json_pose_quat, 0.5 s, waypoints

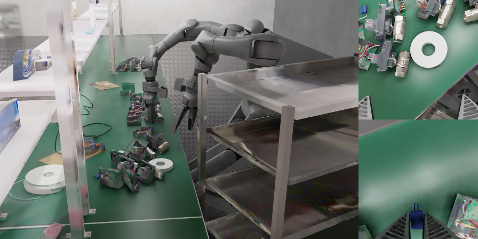R 477 -303 43, 0 -1 -100, 30 95 -1, 18. L 363 258 209, 30 2 -96, -64 -74 -21, 119. Camera 528 1787 815, -9 -93 -34, -99 10 0
{"right": {"position": [0.477, -0.303, 0.043], "rotation": [0.003, 0.154, 0.988, -0.005], "gripper": 0.018}, "left": {"position": [0.363, 0.258, 0.209], "rotation": [0.062, -0.922, 0.358, -0.136], "gripper": 0.119}}

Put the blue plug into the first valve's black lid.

{"right": {"position": [0.479, -0.302, 0.069], "rotation": [0.006, 0.152, 0.988, -0.002], "gripper": 0.008}}
